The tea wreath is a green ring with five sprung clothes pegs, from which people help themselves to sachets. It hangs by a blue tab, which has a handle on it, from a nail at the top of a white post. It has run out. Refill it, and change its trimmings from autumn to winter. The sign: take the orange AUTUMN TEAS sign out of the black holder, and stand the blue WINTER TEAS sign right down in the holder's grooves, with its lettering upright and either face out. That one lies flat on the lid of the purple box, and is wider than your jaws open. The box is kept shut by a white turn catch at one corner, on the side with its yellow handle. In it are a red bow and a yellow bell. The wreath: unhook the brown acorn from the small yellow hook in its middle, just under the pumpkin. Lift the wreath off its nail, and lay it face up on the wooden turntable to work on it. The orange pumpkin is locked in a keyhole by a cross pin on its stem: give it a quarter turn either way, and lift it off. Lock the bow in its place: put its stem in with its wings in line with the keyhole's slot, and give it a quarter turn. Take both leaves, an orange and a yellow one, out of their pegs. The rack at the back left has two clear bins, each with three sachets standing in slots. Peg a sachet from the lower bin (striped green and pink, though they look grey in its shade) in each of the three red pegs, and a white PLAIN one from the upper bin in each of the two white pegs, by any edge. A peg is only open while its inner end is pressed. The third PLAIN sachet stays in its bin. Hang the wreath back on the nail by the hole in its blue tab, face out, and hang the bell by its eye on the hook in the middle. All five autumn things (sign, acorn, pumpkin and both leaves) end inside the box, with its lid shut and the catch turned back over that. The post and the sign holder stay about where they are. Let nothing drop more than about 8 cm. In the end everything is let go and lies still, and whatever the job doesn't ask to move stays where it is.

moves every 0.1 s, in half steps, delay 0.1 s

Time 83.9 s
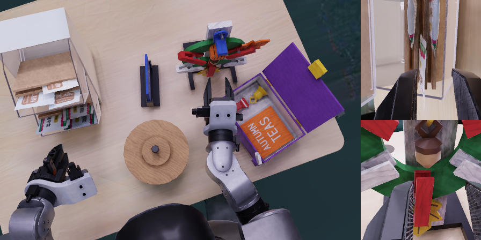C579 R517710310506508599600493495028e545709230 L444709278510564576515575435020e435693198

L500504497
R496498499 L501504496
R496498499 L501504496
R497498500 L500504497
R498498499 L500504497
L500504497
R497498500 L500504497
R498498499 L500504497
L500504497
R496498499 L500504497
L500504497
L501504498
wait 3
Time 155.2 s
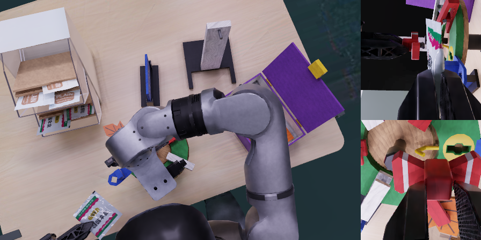C579 R482698275497600494423494436014e524641281 L462706244581507558497600491002e435678185

R482508491
R485508493
R488508496
R488508496
R488508496
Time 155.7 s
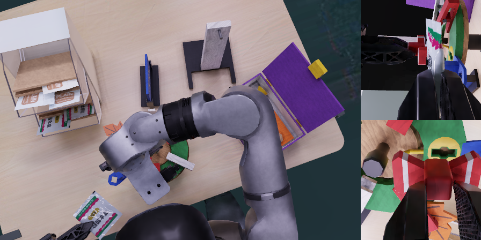C579 R479701273497600493423493437014e521643281 L462706244581507558497600491002e435678185

R489506494
R491504495
R494500498
R496498499
R496496499
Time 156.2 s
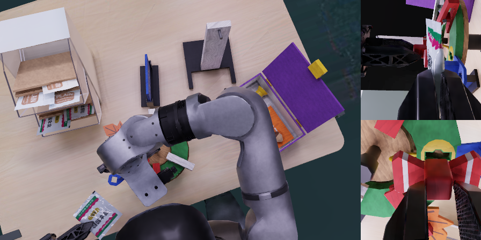C579 R478702273497600493423493437014e519644281 L462707244581507558497600491002e435678185

R496496499
R496496499
R496496499
R497498498
R497498498
R497498498
R497496498
R497496498
R497498498
R497498498
R497498498
R497496498
R497496498
R497496498
R497498498
R497496498
R497498498
R497498498
R497498498
R497498498
R497498498
R497498498
R496504499
R496508499
R494512501
R496512502
R496514502
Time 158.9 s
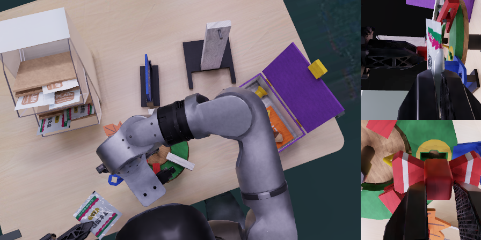C579 R477704273496600492423492437014e519645281 L462707244581507558497600491002e435678185

R496512502
R496512502
R498506503
hold
hold
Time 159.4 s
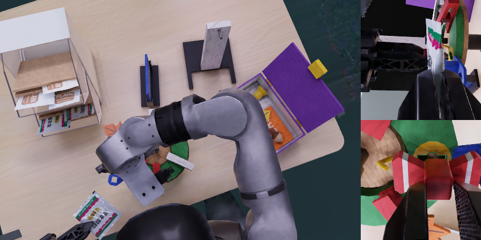C579 R477706273496600493423492437014e518646281 L462706244581507558497600491002e435678185

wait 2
R500502500
R500506500
R500508500
R500508500
R500508500
R500508500
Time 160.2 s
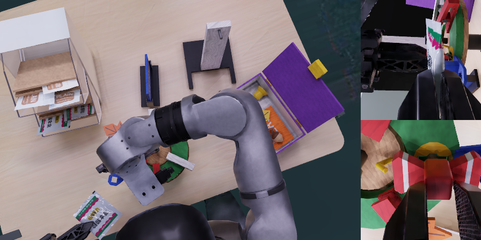C579 R477707273496600492423492437014e517647281 L462706244581507558497600491002e435678185

R500510500
R498512499
R498514499
R500512500
R500508500
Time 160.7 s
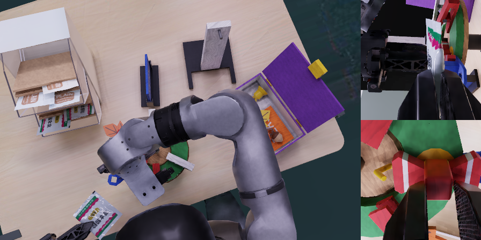C579 R477709273496600493423492437014e517648282 L462706244581507558497600491002e435678185

R500500500
R500500500
hold
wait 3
R498500506500486500490
R493500512500472500490
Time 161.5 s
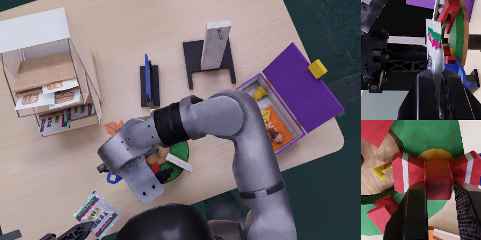C579 R476709273496600493423492437015e517648282 L462706244581507558497600491002e435678185

R491500518500460500490
R490500520502458501490
R491500521500456500490
R494502521500456500490
R497502523500458500490
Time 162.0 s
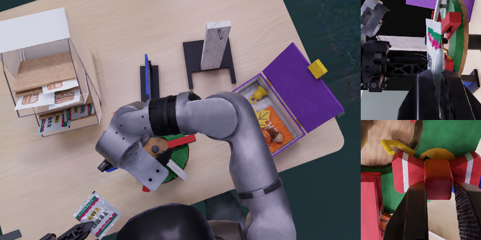C579 R474709277498600492444492418015e515650281 L462706244581507558497600491002e435678185

R497500523502458501490
R500502523502458501490
R503502525503458500490
R505502526503460500490
R507502530504460498490
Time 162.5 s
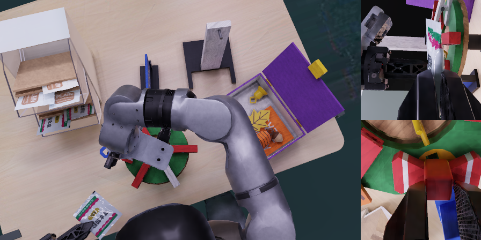C579 R473709280499599489474489404014e513653281 L462706244581507558497600491002e435678185

R506502528506476499490
R506502525508490499490
R505502516507498498490
R502500504
R502500504503500500517
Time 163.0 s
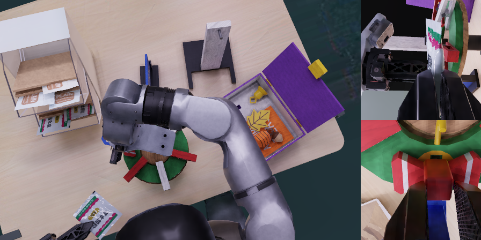C579 R473709283500599489487490401014e512655281 L462706244581507558497600491002e435678185

R502500504503500500517
R502500504503500500513
hold
hold
hold
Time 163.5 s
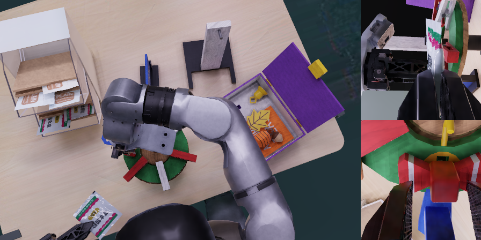C579 R473710284501600491486491401030e512655280 L462706244581507558497600491002e435678185

hold
R498474499
R498448499
R500440497497506500500
R504448498494512501500
R506472495489526501500
R506488492486536502500
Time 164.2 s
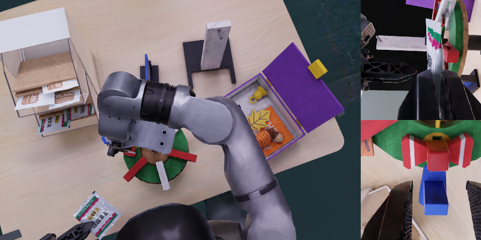C579 R473701283500600490483490402030e512648279 L462706244581507558497600491002e435678185

R505498491482544504500
R504500488482544504500
R505500491482544504496
R503500490482544504500
R503498490482544504500
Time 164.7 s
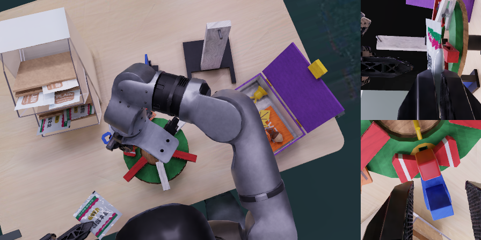C579 R476700283494598479455479413027e516644280 L462706244581507558497600491002e435678185

R503498490484544505500
R502498491485544503500
R502498491485544503500
R500496490483544502495
R500496490484544505495
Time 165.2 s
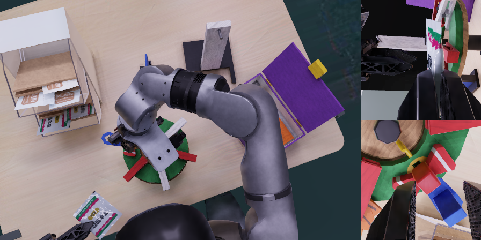C579 R479701281484595471430469436025e523642281 L462706244581507558497600491002e435678185

R499496492484544505500
R500496493484544505500
R499496492482544504500
R499496492482544504500
R499496492482544504495
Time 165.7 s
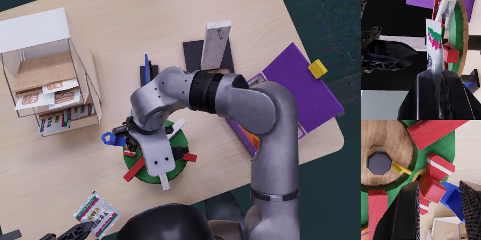C579 R481702280473590467414462466022e529641282 L462706244581507558497600491002e435678185

R499496492485544503495
R498496493485544503500
R498496493483544502500
R499496494482544504500
R499496494482544504500e528504499
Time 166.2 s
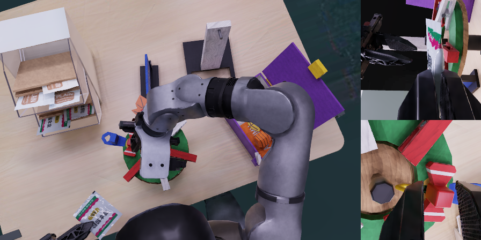C579 R483702278461586467409458500017e535639281 L462706244581507558497600491002e435678185

R499496494483542502495e528506499
R498496493483542502495
R498494493480542503500
R500496493480544503500
R499496494480542503500
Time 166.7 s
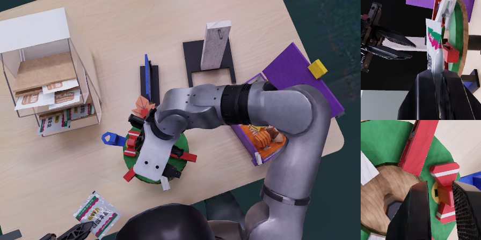C579 R485702276450581471415460534013e540640281 L462706244581507558497600491002e435678185

R502498494482542501500
R501498496482542501500
R501498496482542501500
R501498496482542501500
R501496496482542501500
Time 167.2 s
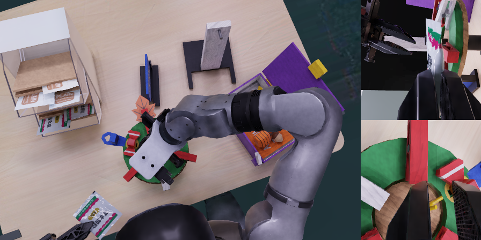C579 R486702274441578477431466564013e544639280 L462706244581507558497600491002e435678185

R501496496482542501495
R501496496480542500495e517510501
R501496496480542500500e517512501
R498496496482542501500
R499496494482540501500
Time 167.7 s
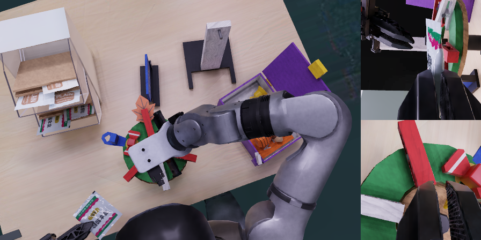C579 R487702272436575486455477586005e548640279 L462706244581507558497600491002e435678185

R502498494482542501500
R502498494480542500495
R502500494480542500495
R498508496486528502500
R495514496492516501500
